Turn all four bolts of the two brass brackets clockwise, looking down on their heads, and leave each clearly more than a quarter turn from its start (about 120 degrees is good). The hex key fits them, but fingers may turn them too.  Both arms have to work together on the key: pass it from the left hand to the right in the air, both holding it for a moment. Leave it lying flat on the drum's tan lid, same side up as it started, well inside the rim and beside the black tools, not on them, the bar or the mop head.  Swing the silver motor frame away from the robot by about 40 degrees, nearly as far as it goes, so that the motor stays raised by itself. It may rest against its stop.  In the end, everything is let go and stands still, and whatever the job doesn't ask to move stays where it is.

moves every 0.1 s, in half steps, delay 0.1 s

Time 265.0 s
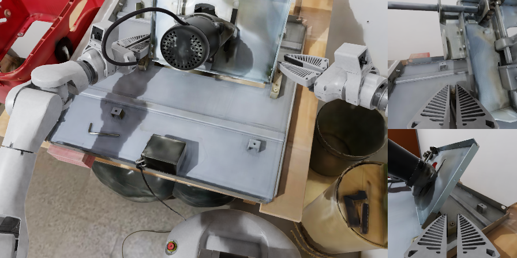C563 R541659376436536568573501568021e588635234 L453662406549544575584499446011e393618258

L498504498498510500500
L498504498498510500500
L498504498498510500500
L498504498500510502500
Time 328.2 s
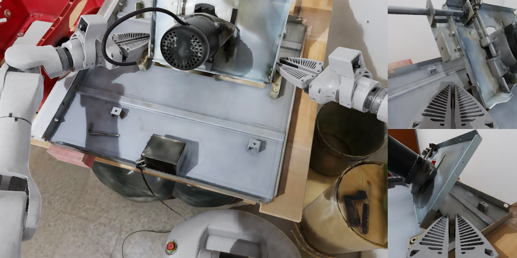C563 R540663377437536569574501568012e585637234 L453661405570543557563501422006e403605272

R502504500500500500495
R502504498500500500495
R500504498498500500495
R500504498498500500495
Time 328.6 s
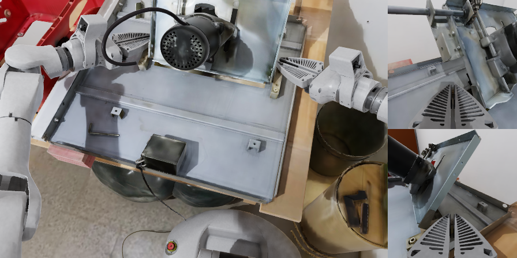C563 R540663378437535569574500567007e585637234 L453661405570543557563501422006e403605272

R500504498498500500495
R500504498498500500506
R500504498
R502504498
R502504500498502500500
R502504500498504500500
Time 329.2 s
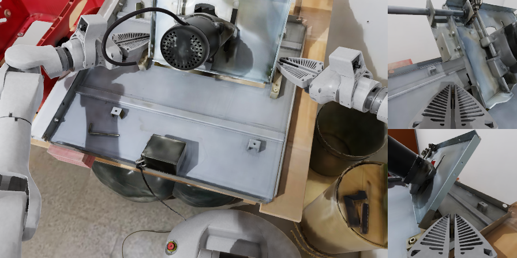C563 R540663378437535569574500567007e585637234 L453661405570543557563501422006e403605272

R502504500500506500500
R502504500500508500500
R502506500498510500500
R502506498498510498500
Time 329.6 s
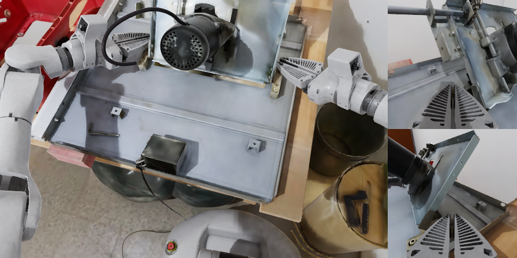C563 R540663378440535572577500564007e585639232 L453661405570543557563501422006e403605272

R502504498500510498500
R502504500500510500500
R502506498498508500500
R502506498498508500500
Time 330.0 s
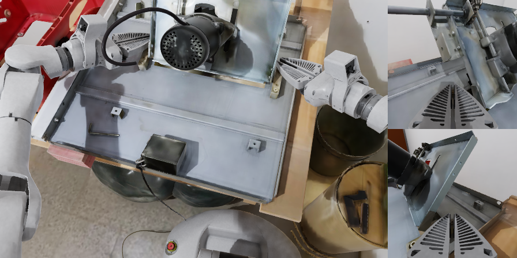C563 R540663378445535576581500559007e585641229 L453661405570543557563501422006e403605272

R502504500498510500500
R502506500498510500500
R502506498498510500500
R502504498500510500500
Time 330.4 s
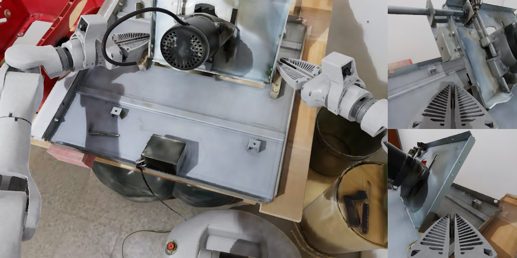C563 R541663378449536578584500554007e585643227 L453661405570543557563501422006e403605272

R502504498500510500500
R502506500498510500500
R502506500498508500500
R502504500498510500500
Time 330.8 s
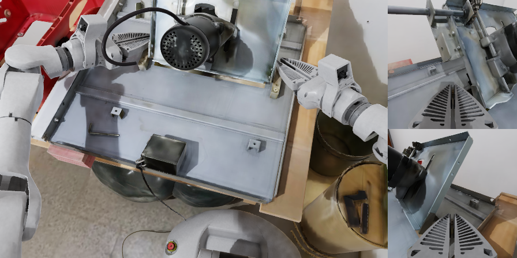C563 R541663378455535582588499548007e583645225 L453661405570543557563501422006e403605272

R502504500498510500500
R502506498498510500500
R502504500498510502500
R502504500498510502500
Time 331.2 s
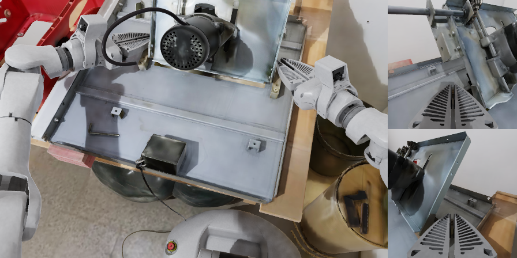C563 R541663378460536584590500543007e581647224 L453661405570543557563501422006e403605272

R502506498500510500500
R502506498500510500500
R502506500498508500500
R502504500498508500500
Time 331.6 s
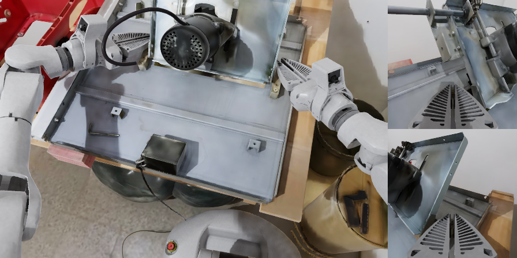C563 R541663378466535587593500537007e579649222 L453661405570543557563501422006e403605272

R502504500498510500500
R502504500498510500500
R502504500500510500500
R502504498500510500500
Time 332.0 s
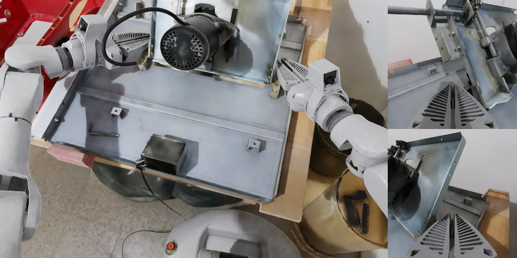C563 R541663378471536589595500531007e576650222 L453661405570543557563501422006e403605272

R502504498498510500500
R502506500498510500500
R502504500498510500500
R502504500500510500500
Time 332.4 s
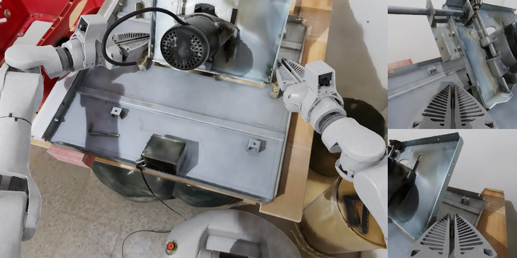C563 R541663378478535591597500524007e572652221 L453661405570543557563501422006e403605272

R502504500500510500500
R502504500498508500500
R502504500498506498500
R502504498
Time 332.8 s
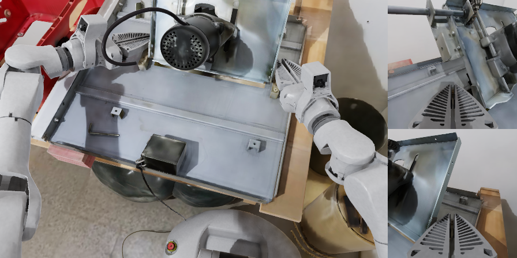C563 R541663378483535592598501518007e568654221 L453661405570543557563501422006e403605272

R502504500500504500500e484506499
R502504500e486504499
R500506498
R502504500
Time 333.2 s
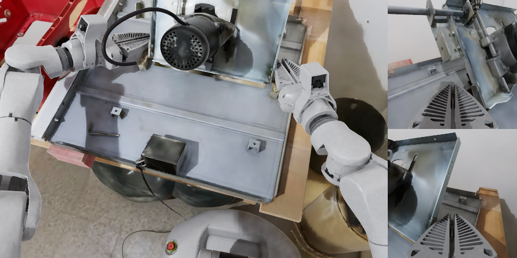C563 R541663378485535592599500516007e566654221 L453661405570543557563501422006e403605272

R502504500
R502504500
R502504500
R502504500
R502504500
R502504500498502500514
R502504500498502500508
R502500500
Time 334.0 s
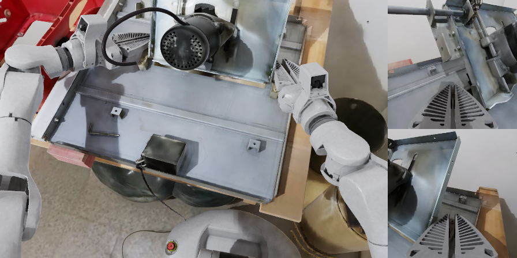C563 R541663378485536592599500516013e566654221 L453661405570543557563501422006e403605272

R500496502
R500492502
R500488502
R500484502500494500500
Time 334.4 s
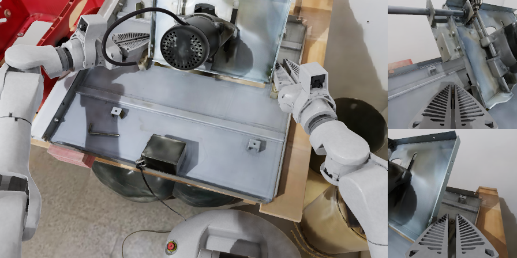C563 R541663378485536592599500516015e566654221 L453661405570543557563501422006e403605272

R500482502502490500500
R501484504502484500500
R501486504502482500500
R503486506502476500500
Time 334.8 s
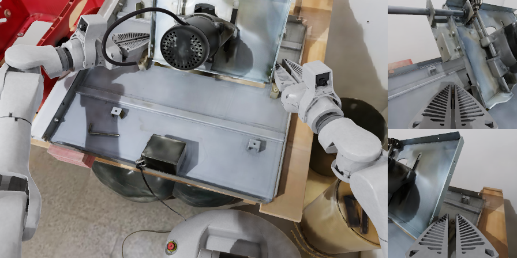C563 R540663377477537590597500524015e571652222 L453661405570543557563501422006e403605272

R505488505502470500500
R507488505502468500500
R509488505502470500500
R509488506502470500500
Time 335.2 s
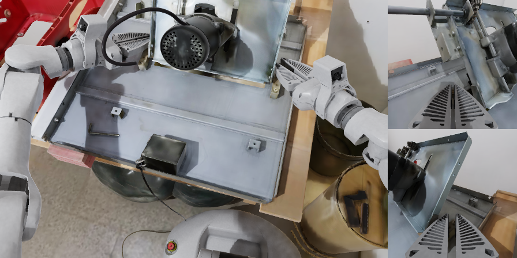C563 R540662377458537583589501545015e581647225 L453661405570543557563501422006e403605272

R507488507502468500500
R505488505502472500500
R503488504504478499500
R503492506504484499500
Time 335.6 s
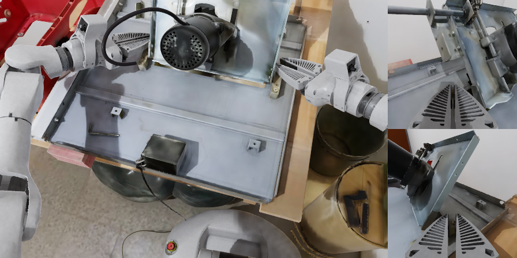C563 R540662377441536572578501563015e585640231 L453661405570543557563501422006e403605272

R503494506502488500500
R501496506
R501498506
R501500506
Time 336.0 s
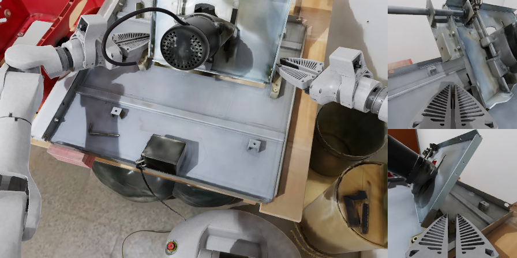C563 R540663377436536568573501568015e585637234 L453661405570543557563501422006e403605272

R501502504
R501504504
R502506502
R502506502
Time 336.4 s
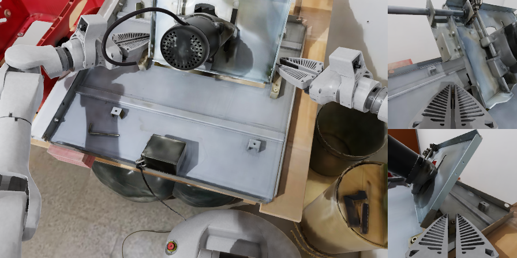C563 R540663377436535568573501568015e585637234 L453661405570543557563501422006e403605272

R502504502
R502504502500502498495
R502504502500502498495
R504504501500502498494
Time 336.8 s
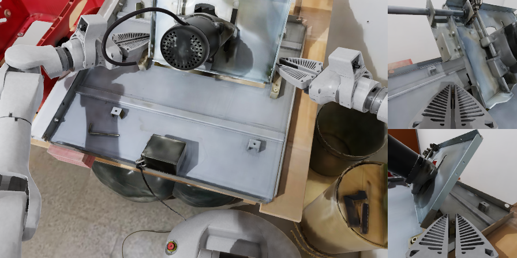C563 R540663377436535568573501568013e585637234 L453661405570543557563501422006e403605272

R504504499500500498495
R504506499500500500495
R502506498500500500495
R500506498498500500495
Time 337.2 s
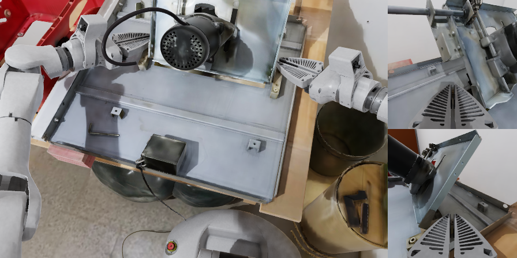C563 R540663377437535569574500567006e585637234 L453661405570543557563501422006e403605272

R499506496498500500495
R499506496498500500495
R499506496498500500495
R499506496498500500506
R499506496
R500506498
R502506500
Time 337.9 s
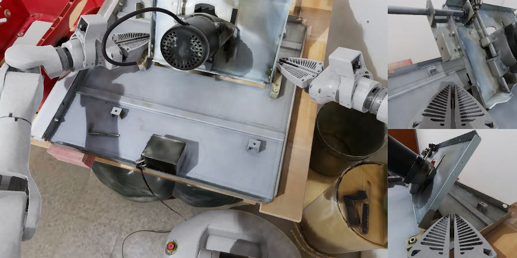C563 R540663378437535569574500567005e585637234 L453661405570543557563501422006e403605272

R502506500498504500500
R502506500498506498500
R502506500498508498500
R502506500500510500500
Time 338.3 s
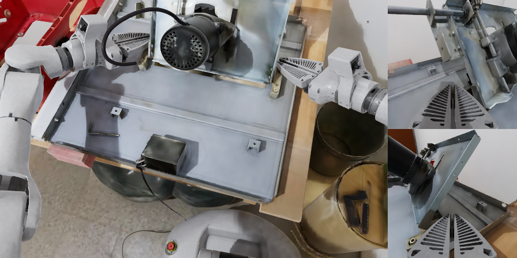C563 R540663378439536571576500565005e585638233 L453661405570543557563501422006e403605272

R502506500500510500500
R502506498498510500500
R502506500498510500500
R502506498498510500500
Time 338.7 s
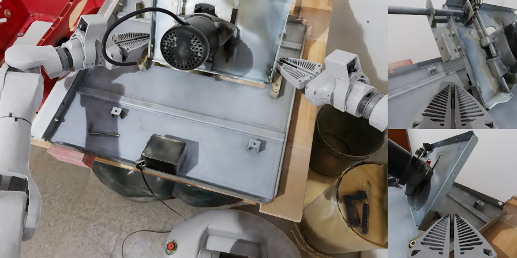C563 R540663378444535575580500560006e585640230 L453661405570543557563501422006e403605272

R502506498498510500500
R502506498498510500500
R502506498498508500500
R502506498500508500500
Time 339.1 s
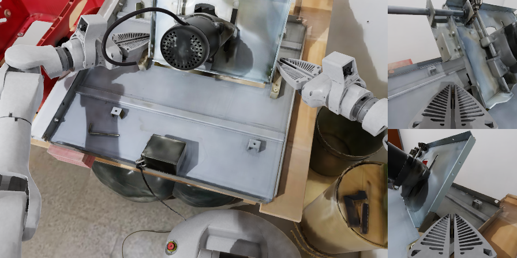C563 R540663378449535578584500555006e584643227 L453661405570543557563501422006e403605272

R502506500498510500500
R502506498498510500500
R502506498498510500500
R502506498498510500500
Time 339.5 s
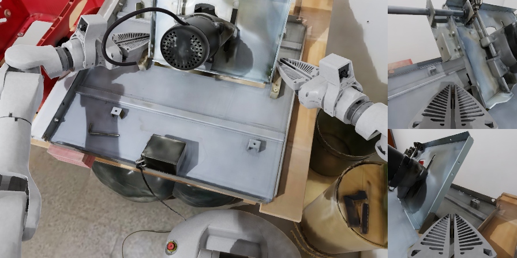C563 R541663378454535581587500550006e583645226 L453661405570543557563501422006e403605272

R502506498498510500500
R502506498498508500500
R502506500498508500500
R502506500498510500500
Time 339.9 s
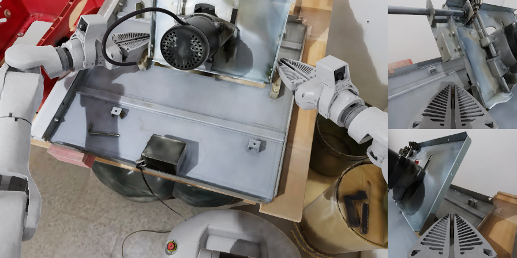C563 R541663378458535584589500545006e582647224 L453661405570543557563501422006e403605272

R502506498498510500500
R502506498500510500500
R502506500498510500500
R502506498498510500500
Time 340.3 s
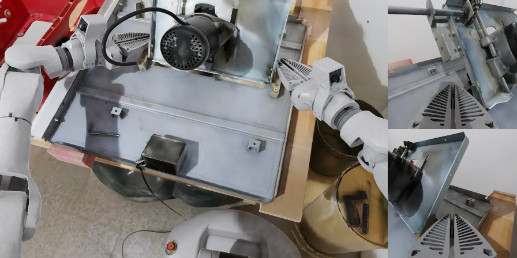C563 R541663378464535586592500539005e579649223 L453661405570543557563501422006e403605272

R502506498498510500500
R502506498498510500500
R502506500498510500500
R502506500498508500500
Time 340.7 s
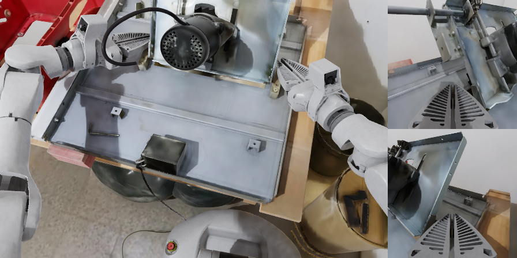C563 R541663378470535588595500532006e576650222 L453661405570543557563501422006e403605272

R502506498500508500500
R502506498500510500500
R502506498498510500500
R502506500498510500500
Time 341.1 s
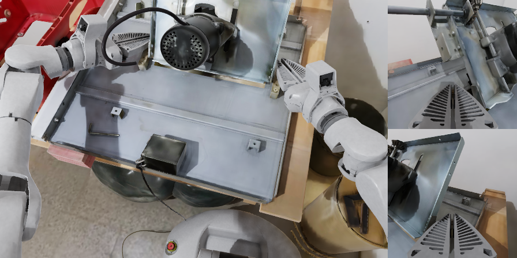C563 R541663378476535591597500526006e573652221 L453661405570543557563501422006e403605272

R502506500498510500500
R502506498498510500500
R502506498498508500500
R500506498498506500500
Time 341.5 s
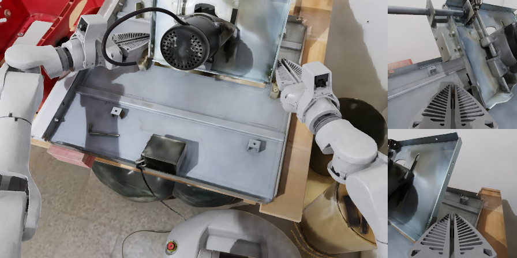C563 R541663378482535592598500519006e569653221 L453661405570543557563501422006e403605272

R502506498498506500500
R502506498
R500506498
R502506498
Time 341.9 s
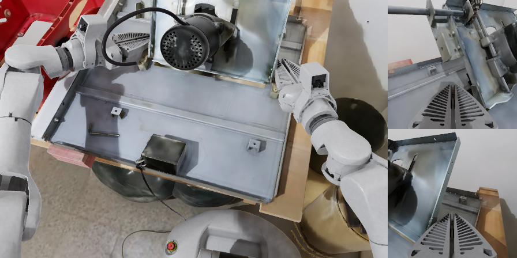C563 R541663378484535592599501516006e567654221 L453661405570543557563501422006e403605272

R502506498
R502506500
R502506500
R502506498
R502506498
R502506498
R502506500500500498514
R502504500500500498510
R500502500500500500506
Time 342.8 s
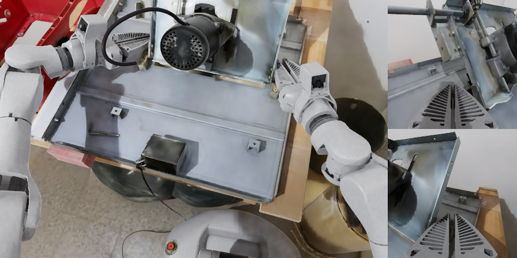C563 R541663378485535592599500516012e567654221 L453661405570543557563501422006e403605272

R498498500
R500492502
R500488502
R500486502500496500500
R500484502500492500500
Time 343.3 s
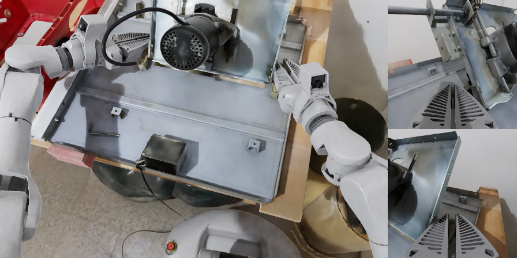C563 R541663378484536592599500517015e567654221 L453661405570543557563501422006e403605272

R500484502500486500500
R501486504502480500500
R503486506502474502500
R505486505502470500500
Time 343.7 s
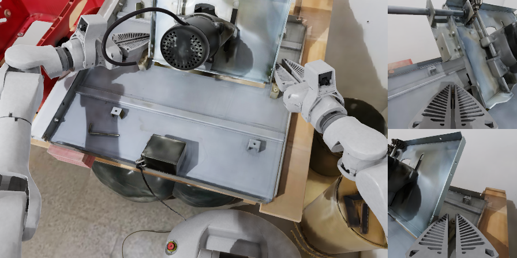C563 R540662377473537589596501529015e573651222 L453661405570543557563501422006e403605272

R507488505502470500500
R507488507502470500500
R505486507502468500500
R505486507504468499500
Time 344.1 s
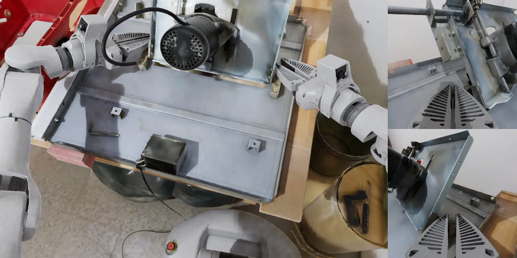C563 R540663377453537580587501550015e583645226 L453661405570543557563501422006e403605272

R505486505504474499500
R503486504502478500500
R501488504502484500500
R501492506502488500500
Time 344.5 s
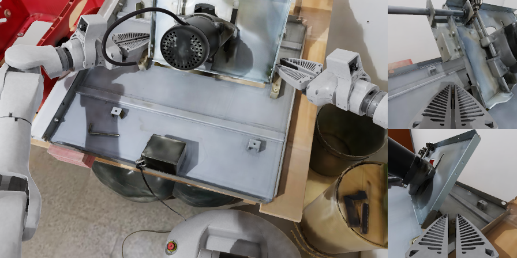C563 R540663376439536570576501565015e586638232 L453661405570543557563501422006e403605272

R501496506504494499500
R501498506
R499500504
R499502504
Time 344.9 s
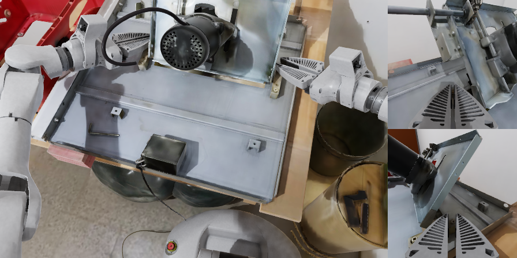C563 R540663377436536568573501568015e585637234 L453661405570543557563501422006e403605272

R500504502
R502506502
R502506500
R502506500
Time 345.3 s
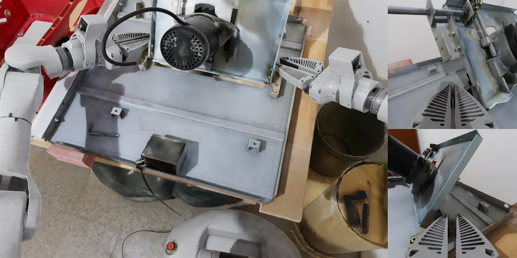C563 R540663377436535568573500568015e585637234 L453661405570543557563501422006e403605272

R502504502500500498495
R502504502498500498495
R502506502498502498494
R502506502500502498495
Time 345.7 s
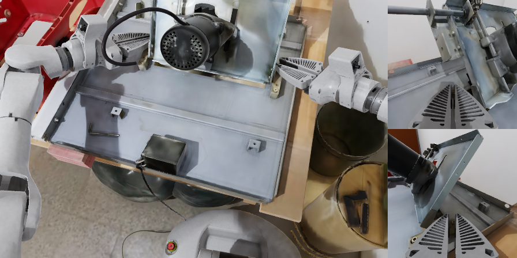C563 R540663377436535568573500568014e585637234 L453661405570543557563501422006e403605272

R502504502500502498494
R502506500500500500495
R502506498500500500495
R499506496498500500495
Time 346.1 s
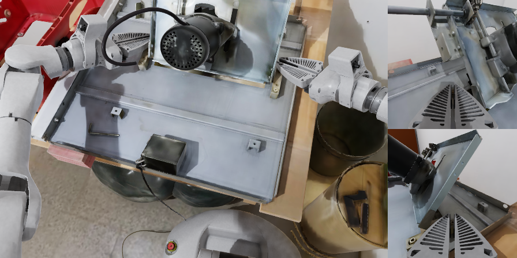C563 R540663378437535569574500567008e585637234 L453661405570543557563501422006e403605272

R499506496498500500495
R499506496498500500495
R499506496498500500506
R499506496
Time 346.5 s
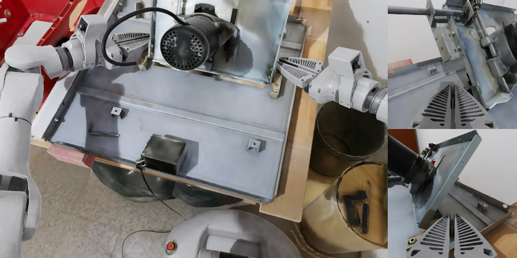C563 R540663378437535569574499567007e585637234 L453661405570543557563501422006e403605272

R500506498
R502506498
R502506498498504500500
R502506498498506500500
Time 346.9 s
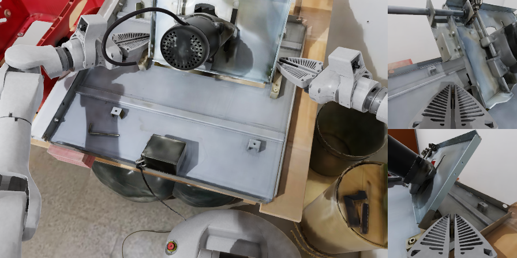C563 R540663378437535570574500567007e585637234 L453661405570543557563501422006e403605272

R502506498498508500500
R502506498498508500500
R502506498498510500500
R502506498498510500500
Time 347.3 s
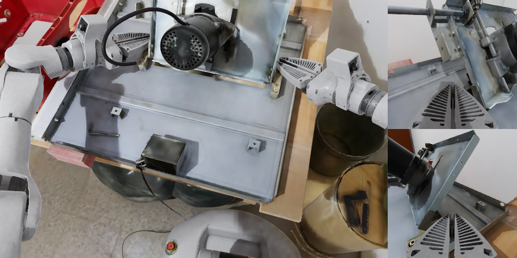C563 R540663378441535573578500563007e585639231 L453661405570543557563501422006e403605272

R502506498498508500500
R502506498500508500500
R502506498500510500500
R502506498498510500500
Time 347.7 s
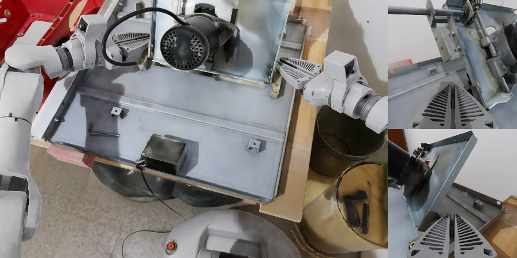C563 R540663378446535577582500558007e585641229 L453661405570543557563501422006e403605272

R502506498498510500500
R502506498498510500500
R502506498498510500500
R502506498498508500500
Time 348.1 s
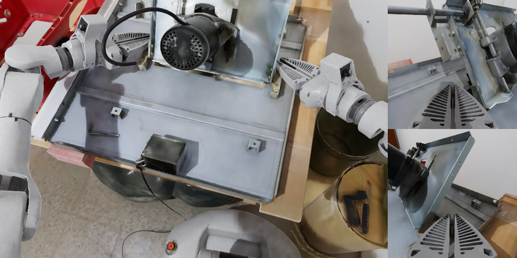C563 R540663378451535580585500552007e584644226 L453661405570543557563501422006e403605272

R502506498498508500500
R502506498498510500500
R502506498498510500500
R502506498498510500500
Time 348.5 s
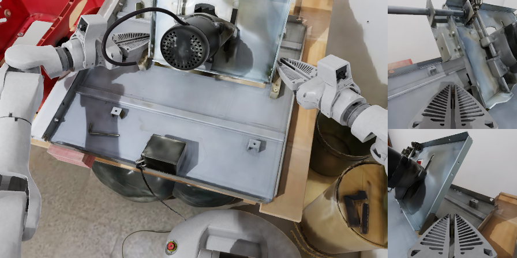C563 R541663378457535583588499547007e582646225 L453661405570543557563501422006e403605272

R502506498498510500500
R502506498498508500500
R502506498498508500500
R502506498498510500500
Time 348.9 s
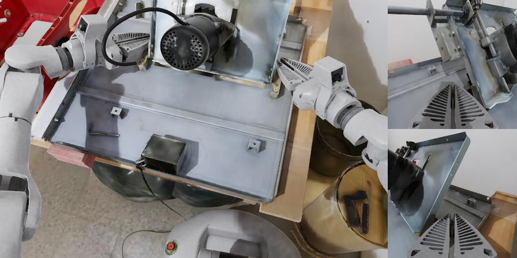C563 R541663378462535585591499541007e580648223 L453661405570543557563501422006e403605272

R502506498498510500500
R502506498498510500500
R502506498498510500500
R502506498498510500500
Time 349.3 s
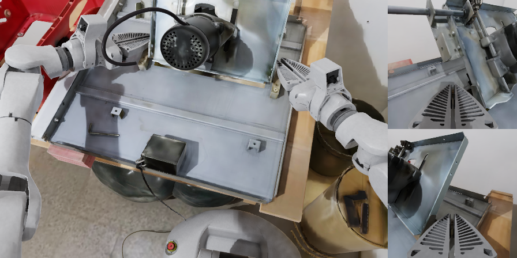C563 R541663378468535588594499535007e577650222 L453661405570543557563501422006e403605272

R502506498498508500500
R502506498498508500500
R502506498498510500500
R502506498498510500500
